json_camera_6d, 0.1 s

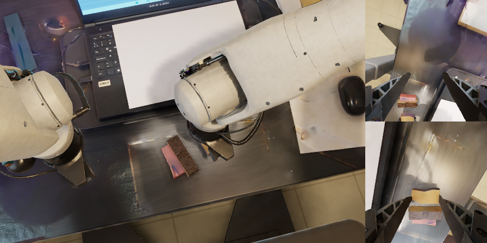R 48 35 810, 0 32 95, 53 80 -27, 61. L -199 70 725, 0 31 95, -53 -81 26, 79. Camera 817, 0 -32 -95
{"right": {"position": [0.048, 0.035, 0.810], "rotation": [0.848, -0.503, 0.168, 0.531, 0.803, -0.272], "gripper": 0.061}, "left": {"position": [-0.199, 0.070, 0.725], "rotation": [-0.851, 0.499, -0.163, -0.525, -0.809, 0.263], "gripper": 0.079}}

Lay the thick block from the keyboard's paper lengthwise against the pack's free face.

{"right": {"position": [0.047, 0.041, 0.814], "rotation": [0.843, -0.510, 0.174, 0.538, 0.798, -0.272], "gripper": 0.050}, "left": {"position": [-0.199, 0.070, 0.725], "rotation": [-0.851, 0.499, -0.163, -0.525, -0.809, 0.263], "gripper": 0.080}}
